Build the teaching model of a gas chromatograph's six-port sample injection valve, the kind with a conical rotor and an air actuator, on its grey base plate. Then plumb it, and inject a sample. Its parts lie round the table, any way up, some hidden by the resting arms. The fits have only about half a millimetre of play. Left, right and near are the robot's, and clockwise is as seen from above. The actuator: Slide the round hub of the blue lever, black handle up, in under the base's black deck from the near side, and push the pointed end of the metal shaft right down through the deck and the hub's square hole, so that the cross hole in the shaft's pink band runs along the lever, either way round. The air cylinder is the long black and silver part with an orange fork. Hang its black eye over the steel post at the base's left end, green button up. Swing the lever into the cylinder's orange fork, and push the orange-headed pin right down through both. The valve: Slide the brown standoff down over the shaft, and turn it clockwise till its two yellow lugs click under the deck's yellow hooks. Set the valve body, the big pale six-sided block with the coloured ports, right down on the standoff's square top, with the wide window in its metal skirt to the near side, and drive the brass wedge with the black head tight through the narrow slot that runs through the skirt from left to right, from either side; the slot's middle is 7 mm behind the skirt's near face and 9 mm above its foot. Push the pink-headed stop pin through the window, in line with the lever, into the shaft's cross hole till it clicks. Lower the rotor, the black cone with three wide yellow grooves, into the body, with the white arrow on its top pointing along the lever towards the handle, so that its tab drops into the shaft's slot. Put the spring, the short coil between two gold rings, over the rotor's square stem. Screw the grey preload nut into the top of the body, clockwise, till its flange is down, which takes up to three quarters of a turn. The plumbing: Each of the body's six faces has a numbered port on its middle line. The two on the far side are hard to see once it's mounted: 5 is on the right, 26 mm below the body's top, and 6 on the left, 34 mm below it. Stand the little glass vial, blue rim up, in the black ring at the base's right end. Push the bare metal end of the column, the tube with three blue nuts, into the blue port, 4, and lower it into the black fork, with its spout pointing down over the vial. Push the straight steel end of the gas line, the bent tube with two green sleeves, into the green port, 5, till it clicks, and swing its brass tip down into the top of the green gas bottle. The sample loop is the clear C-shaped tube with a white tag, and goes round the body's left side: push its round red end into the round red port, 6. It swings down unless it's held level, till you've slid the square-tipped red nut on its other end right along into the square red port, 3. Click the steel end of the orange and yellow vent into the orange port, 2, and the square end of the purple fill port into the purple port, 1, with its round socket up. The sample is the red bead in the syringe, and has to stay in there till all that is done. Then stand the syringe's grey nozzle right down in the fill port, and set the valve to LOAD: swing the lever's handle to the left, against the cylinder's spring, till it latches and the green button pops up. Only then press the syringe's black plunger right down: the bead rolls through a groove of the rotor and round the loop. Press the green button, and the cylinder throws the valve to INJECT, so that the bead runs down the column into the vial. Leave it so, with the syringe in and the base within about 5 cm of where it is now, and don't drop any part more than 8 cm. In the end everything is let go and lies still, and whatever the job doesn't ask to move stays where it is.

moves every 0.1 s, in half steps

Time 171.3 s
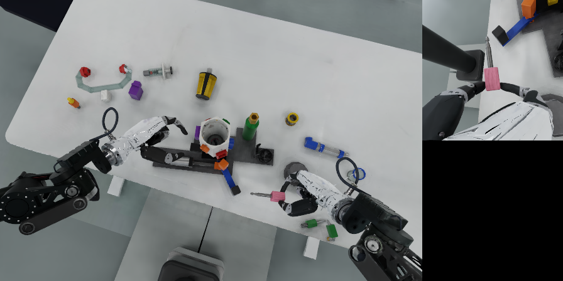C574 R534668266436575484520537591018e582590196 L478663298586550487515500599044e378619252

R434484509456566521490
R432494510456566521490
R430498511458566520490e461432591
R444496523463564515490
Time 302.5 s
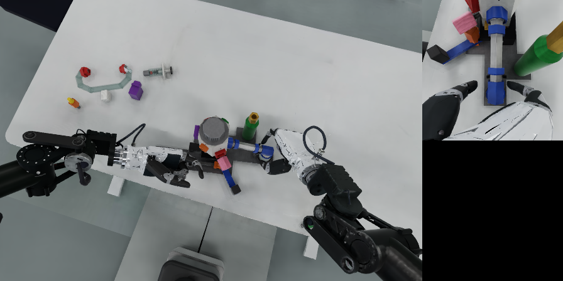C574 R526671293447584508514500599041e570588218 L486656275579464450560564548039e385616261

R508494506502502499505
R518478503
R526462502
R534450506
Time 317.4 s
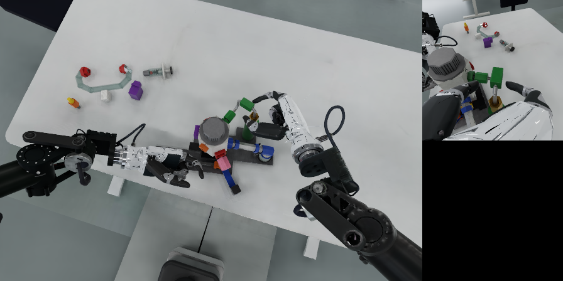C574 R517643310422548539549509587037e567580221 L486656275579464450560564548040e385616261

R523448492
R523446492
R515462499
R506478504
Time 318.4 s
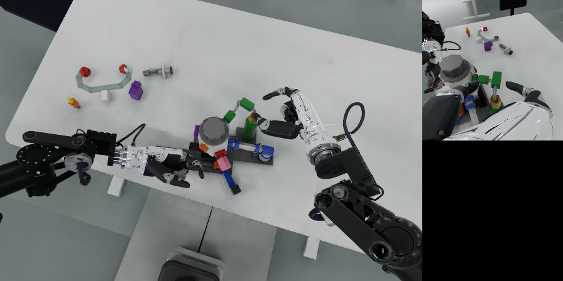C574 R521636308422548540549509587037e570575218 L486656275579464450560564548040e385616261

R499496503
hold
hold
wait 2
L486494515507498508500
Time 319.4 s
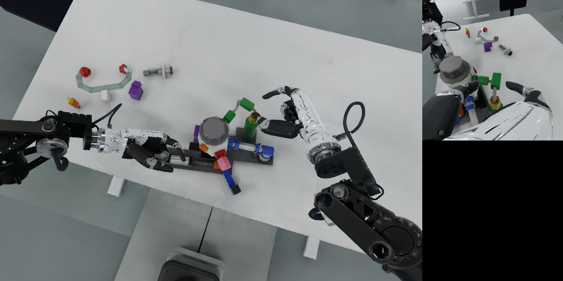C574 R521635309422548540549508587037e570575218 L474652286585489449545565561040e377604262

L402482592541492541500
L397500597544490542492
L397512597544490542492
L399526595542490543500
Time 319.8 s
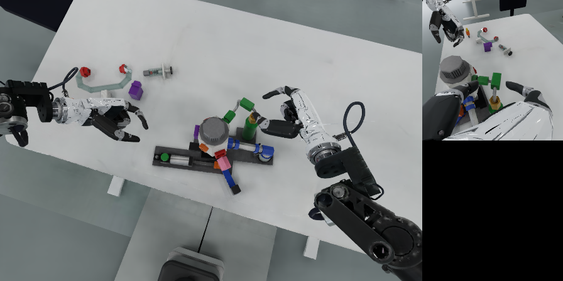C574 R521635309422548540549508587037e570575218 L456653302586525455525555579037e371593261

L403534593541490541500
L405542588539490540500
L406548586539490540500
L409552583538490538500
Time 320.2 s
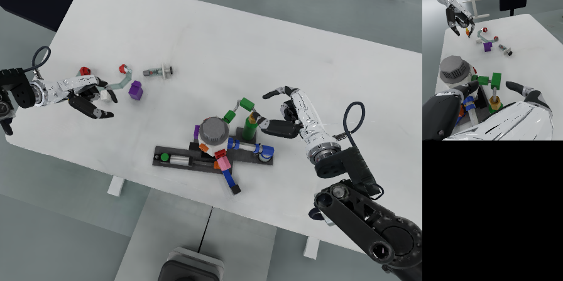C574 R521635309422548540549508587037e570575218 L433663324572565477503530595037e370590260

L415554579535492537500
L426554569530492534500
L436548561528494528500
L447544549523496524500
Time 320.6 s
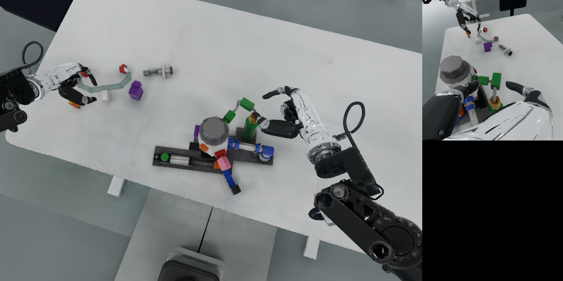C574 R521635309422548540549508587037e570575218 L417673338555584498494506600037e372594262

L454538540517496520500
L470528531513496515500
L478524522510496511500
L491514509506498504500
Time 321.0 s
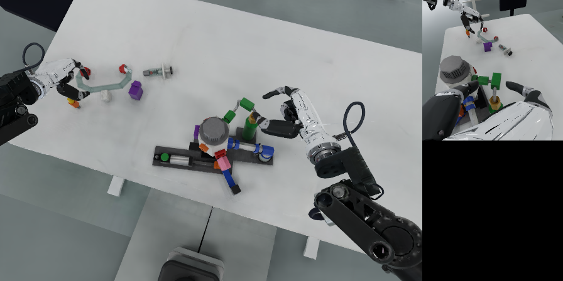C574 R521635309422548540549508587037e570575218 L410678345546589508491496599037e375598263

L498508501
hold
hold
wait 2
L508516499
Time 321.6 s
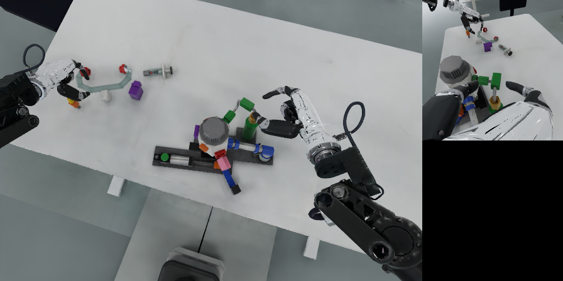C574 R521635309422548540549508587037e570575218 L410679345546588508491495599037e375598263

L517530501
L521536499
L519532500
L512518498
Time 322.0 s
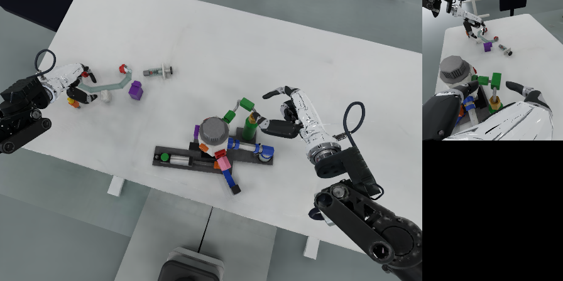C574 R521635309422548540549508587037e570575218 L413685345546588509490495599037e379603265

L506508498
L502504499500500500485
L504508499501500502485
L504506499499500503477
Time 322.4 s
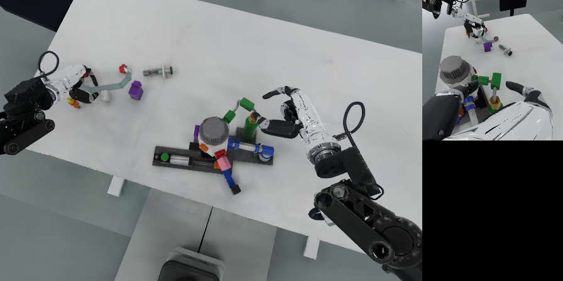C574 R521635309422548540549508587037e570575218 L414686345545589509491495599017e379603265

L502502499498500501483
L500500500500500500491
L500500500500500500491
L500500500500500500491
L500480500
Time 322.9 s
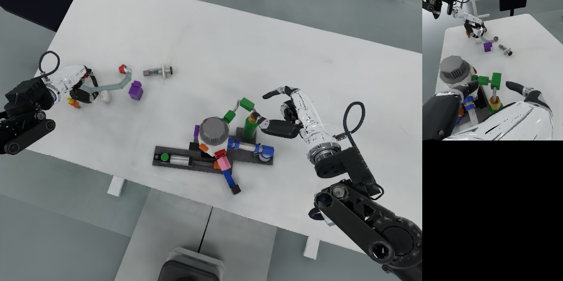C574 R521635309422548540549508587038e570575218 L414686345545589508491496599014e379603265

L500460500
L497452505
L496454508
L497472505
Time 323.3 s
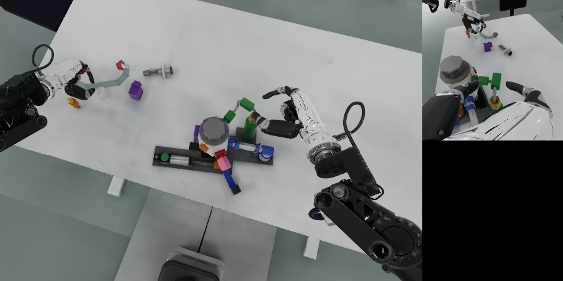C574 R521635309422548540549508587038e570575218 L414679344545589507491496600014e377599265

L497486505
L499494503
L501494502
L499496503
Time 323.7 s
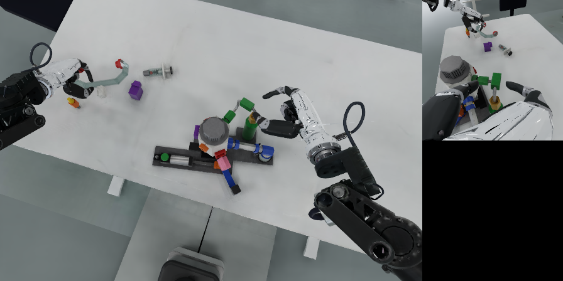C574 R521635309422548540549508587038e570575218 L414678345545589508491496599014e376598264

L501496502
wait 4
L513490481496504493491
L523482463490506489491
L535472436482512485491
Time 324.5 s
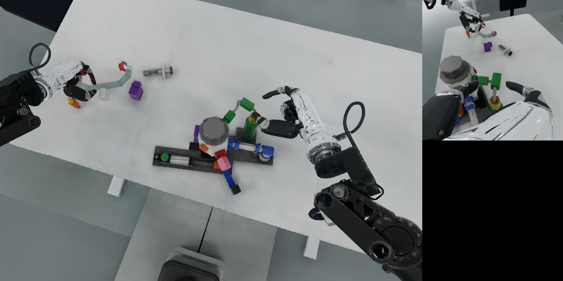C574 R521635309422548540549508587038e570575218 L418674339551586502494501600014e373595263

L546464417479514480491
L553456405477516476491
L556454395474518473491
R494496487503490495500 L561454393472520472491
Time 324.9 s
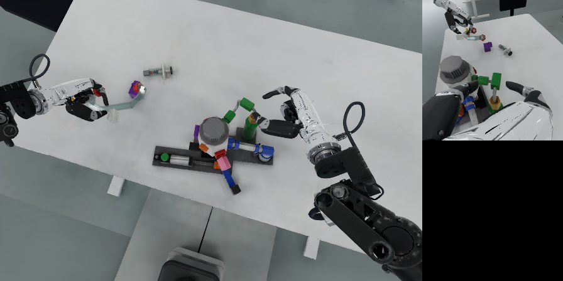C574 R520635308421548539548508587038e571574218 L431665319566572480508519598014e367588258

R485492475505478490500 L561456393472520473491
R479488456509466482500 L566456394472520472491
R474484447512458479500 L568460393472520472491
R468486435513448477492 L575466395471520470491
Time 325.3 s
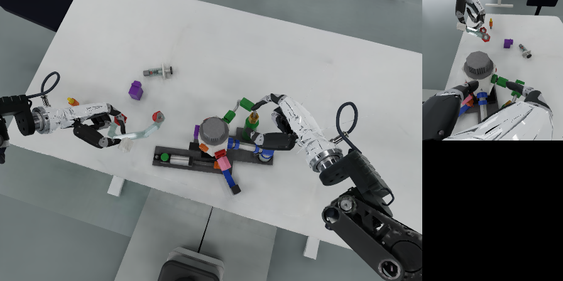C574 R514633299420556521522496597038e572570215 L446656298575550457528535589014e365585255

R463490428516442472492 L580470393468522468491
R463496426518440471500 L589484401468522466491
R461498428516442472500 L594494410467522465491
R466506435513450475500 L593514425468522466491
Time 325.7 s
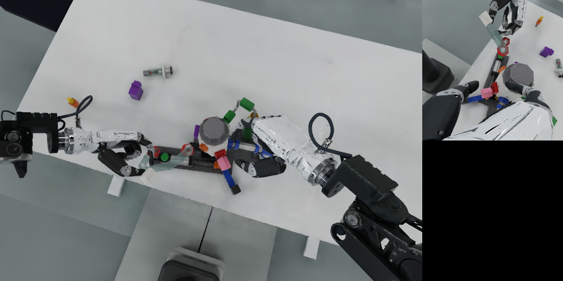C574 R506632284430571496478484596036e572564214 L464653279575521437550543575014e369593258

R469508445514454479500 L590526441471520470491
R473514452509462482500 L582528454475516475491
R476514459507468483500 L573528461478514478491
R481512468506474487500 L555522469484512482491
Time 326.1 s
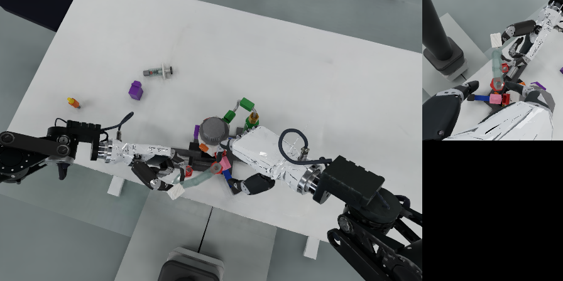C574 R501634276441579485453482586036e570561215 L477657272570500429564545563014e379607263

R485508473503480491500 L542516475487510487491
R495506485501490496500 L523510486492504494491
R498502494 L510504492
R501504497 L503502495
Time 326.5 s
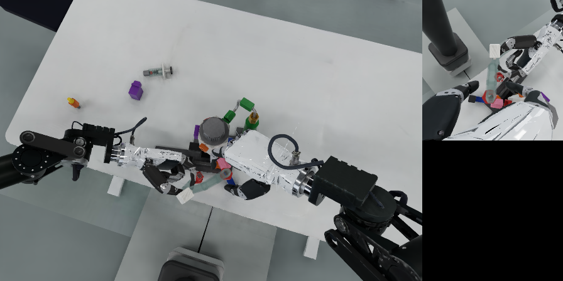C574 R499635273445582482445482582036e568561216 L482659270568492427568544558014e384612263

R501504497 L501502496
R501504497 L501502496
R501504497 L501502496
R501504497
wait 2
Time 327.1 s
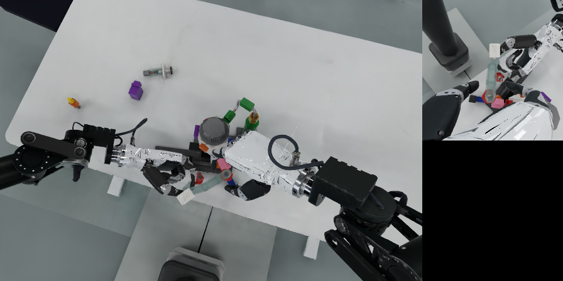C574 R499635273446582481445482582036e568561216 L482659269568492427568545558014e384612263

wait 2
R493514498
R488524496
R487520494
R489516493
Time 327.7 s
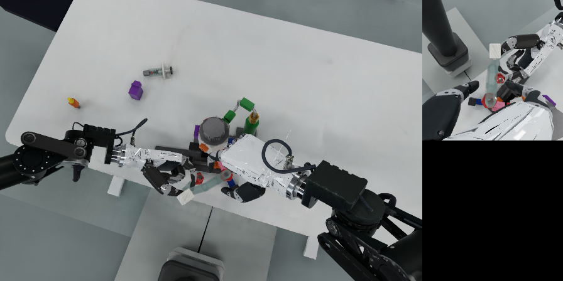C574 R498639272446582482445482582036e568563218 L482660269567492427568545558014e384612263

R490516495
R490514495
R491512497
R492512496
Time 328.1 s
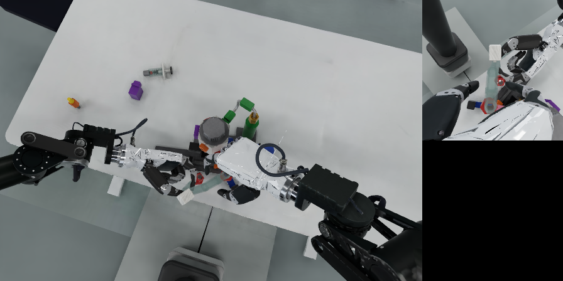C574 R496641271446582482445482582036e567564219 L482660269567492427568545558014e384612263

R492512496
R495508497
R497502499
hold
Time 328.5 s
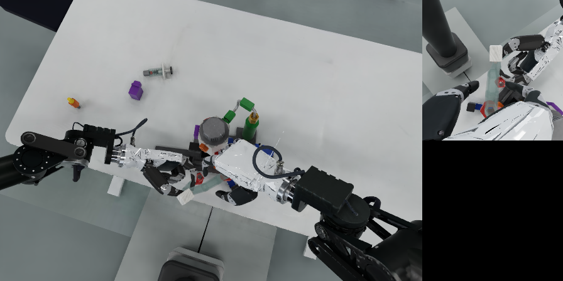C574 R495643271446582481445482582036e567565219 L482660269567492427568545558014e384612263

R497502499501498502485
R496506499501498502485
R496504501500500500477
R498500501500500500484
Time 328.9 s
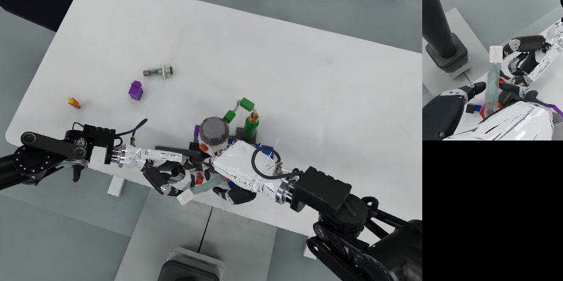C574 R494643271445581481445482581017e567566220 L482660269568492427568545558014e384612263

R498500501500500500488
R499498503502500499488
R501498502502500499488
hold
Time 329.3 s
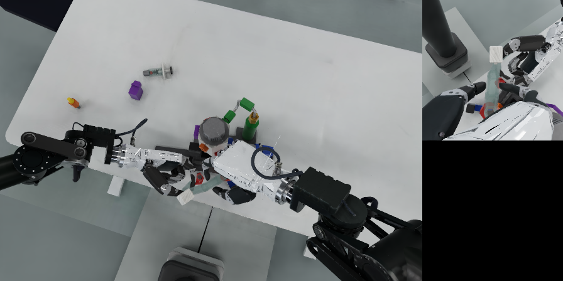C574 R494644271445582481445482581017e567566220 L482660269568492427568545558014e384612263

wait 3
L500500500500502500514
L500500500500502500512
L500500500500500500508
hold
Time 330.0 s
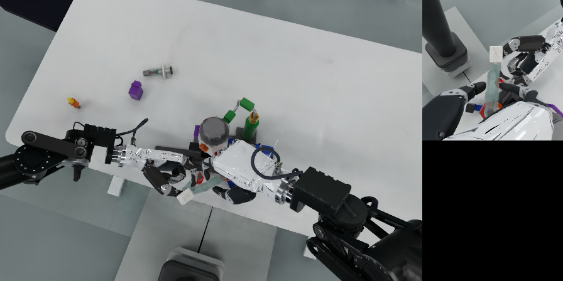C574 R494643271445582482445481581017e567566220 L483659269567491426569544557016e384612264

hold
hold
L496502506500500500526
L492502509500500500526
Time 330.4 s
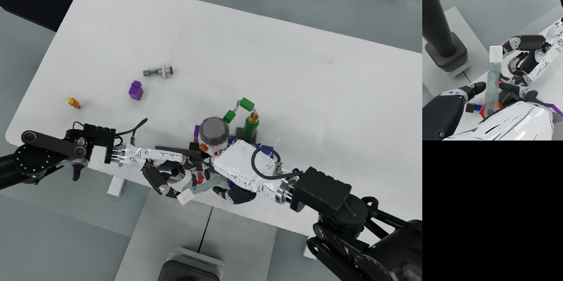C574 R495643271445582482445481581017e567566220 L482659269567491426569545557027e384612264

L496500506502500499514
hold
L490492514
L482488521
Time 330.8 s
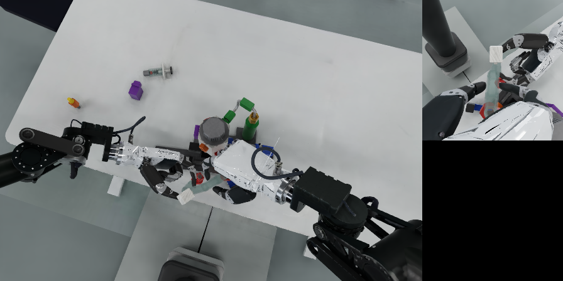C574 R495643271445582482445481581017e567566220 L480659271567491426569544557038e384611264

L481488525
L485490520
L489490516
L492492513
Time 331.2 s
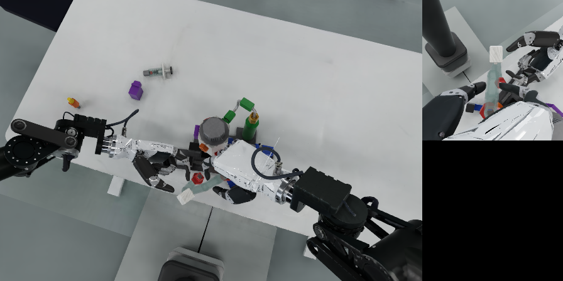C574 R495643271445582482445481581017e567566220 L477657274567491426569544557038e383609264

L494492513
L493494511
L493494511
L493494511
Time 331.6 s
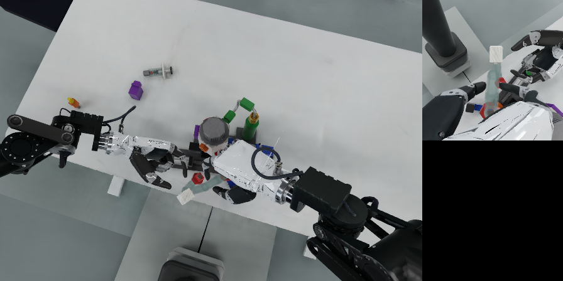C574 R495643271445582482445481581017e567566220 L476656276567491426569544557038e382609264

L495494510
L497496505
L499496503
hold
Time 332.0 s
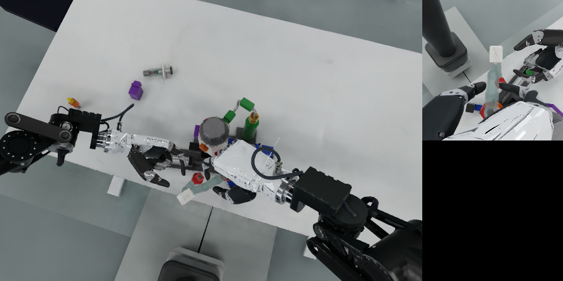C574 R495643271445582482445481581017e567566220 L475656277567492426569544557038e382608264

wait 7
R503494501483518506490 L488490508515502501500
R506488504466536511490 L475480515531502504500
R506488506456550514490 L461470523550504504500
R509490508448558515490 L449464525565508506500
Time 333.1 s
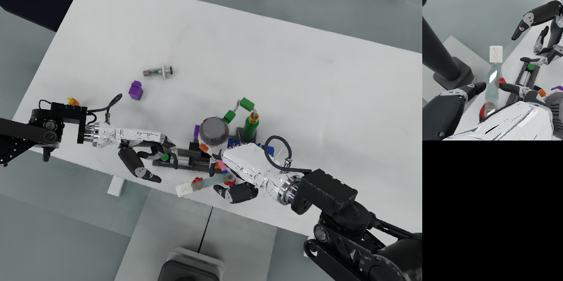C574 R496642272433571479473502596017e568565218 L470651280564514425570528565038e376601263

R508500506444558516490 L459462524574512501494
R509506508447558518490 L473464520579516497494
R508516506451554516490 L492468513579524491500
R508522504454548515490 L503474509576528487500
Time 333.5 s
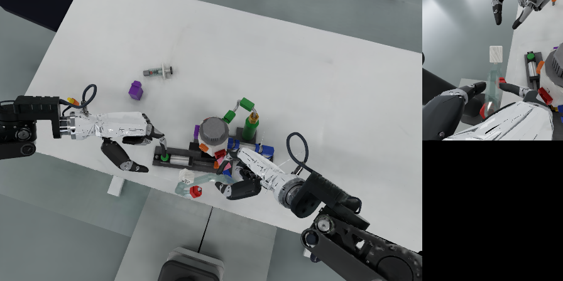C574 R498644273417555487511539591017e569565217 L466644284556553436580487558038e370593260

R503522503464538512490 L522480503571532485500
R501520504473528507490 L535482499566536484500
R499510503487514504490 L546488493556534484500
L551492494546532485500
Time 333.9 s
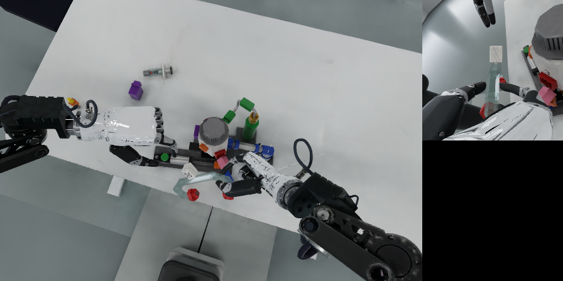C574 R499647274413549493523554581017e569567218 L473641284549574453587458524038e372595262

L542496492532524489500
L534496493525518492500
L517500494511510496500
L508500497
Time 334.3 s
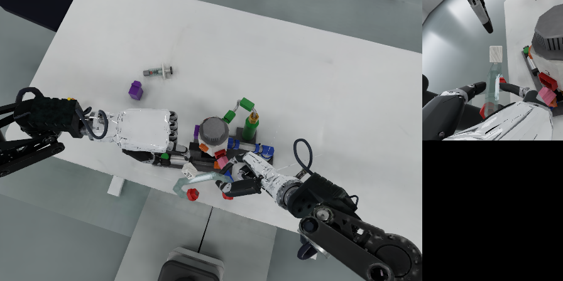C574 R499647274413549493523554581017e569567218 L478640283548578459587451508038e376597265

hold
L502504499
L502504499
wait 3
L507512496
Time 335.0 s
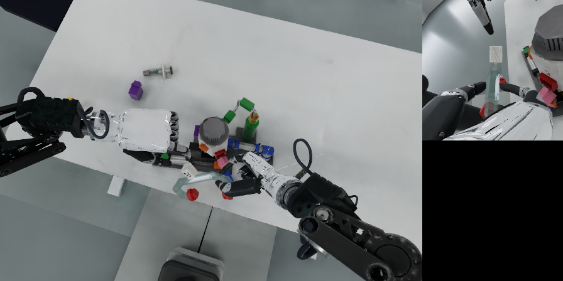C574 R499647274413548493523554581017e569567218 L479641283547578459587451508038e377598265

L511522490
L513522489
L510516492
L508512493
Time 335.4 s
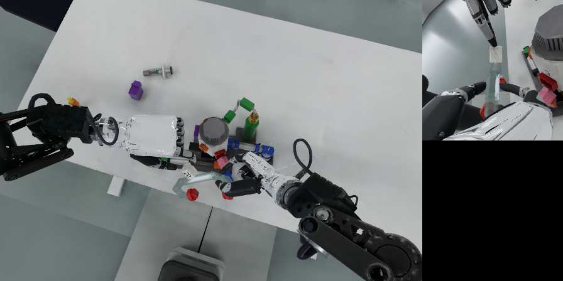C574 R498647274413548493523554581017e569567218 L481645281547578459587451508038e378600266

L506512494
L506512494
L506510494
L506508494e504494507
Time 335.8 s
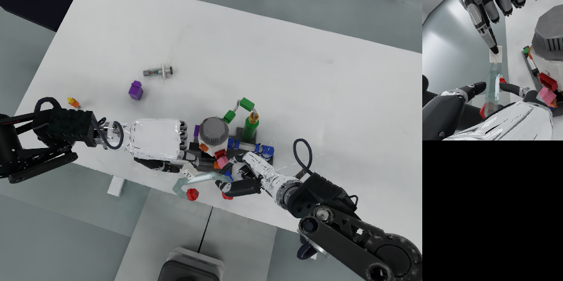C574 R498647274413548493523554581017e569567218 L482647280547578458587452508038e379601266

L504506494e504490507
L503496503
hold
L500502500500500500486
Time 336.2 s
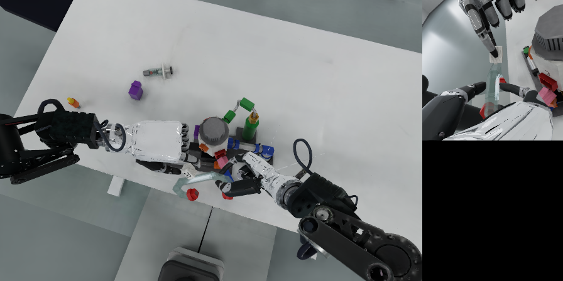C574 R498647274413548493523554581017e569567218 L483648279547578458587452508033e380600267

L502504499500500500486
L502504499500500500475
L502502499499500498481
L502500499499500498488
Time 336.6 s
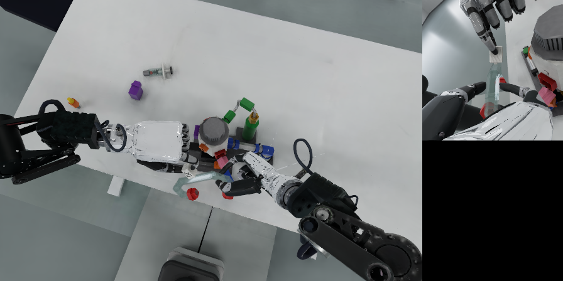C574 R499647274413549493523553581017e569567218 L483648279547578458587451508017e380600267

L501500497500500500488
L501500497500500500488
hold
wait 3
R499500498500498500514
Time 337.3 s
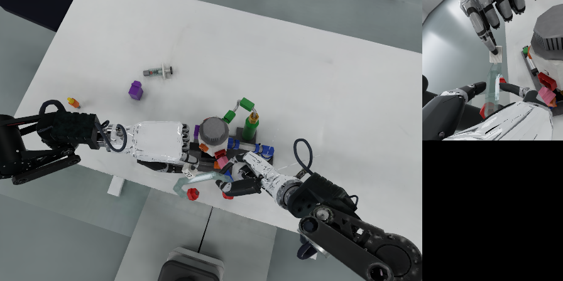C574 R499647274413549493523554581017e569567218 L483648279547578459587451508017e380600267

R499500498500498500509
R499500498500500500506
hold
hold
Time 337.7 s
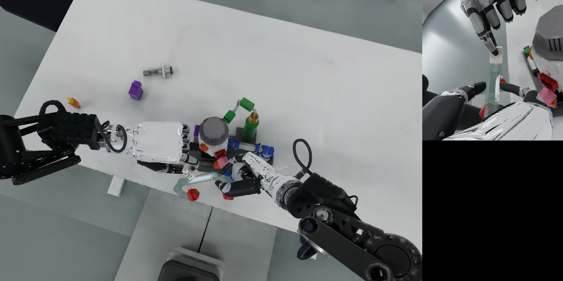C574 R498647274413548493523553581017e569567218 L483648279547578458587451508017e380600267

hold
R504498501499500498525
R509496501499500498525
R509496501500500500515
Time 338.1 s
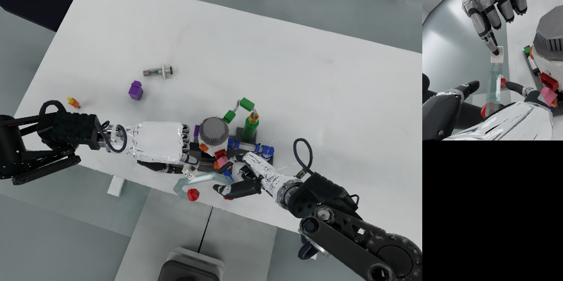C574 R499646274413549492523554581036e569567218 L483648279547578458587451508017e380600267

R507500502502500499505
R509486514
R514472523
R517460532
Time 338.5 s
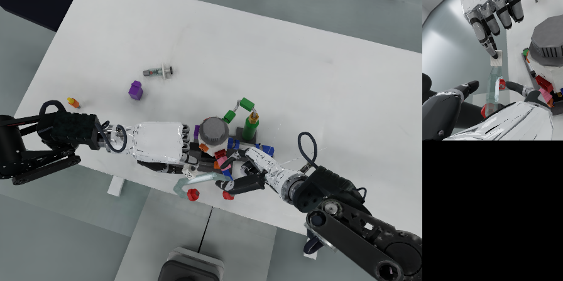C574 R500642276413549491522554581037e569565217 L483648279547578458587451508017e380600267

R518460534
R512474523
R506490511
hold
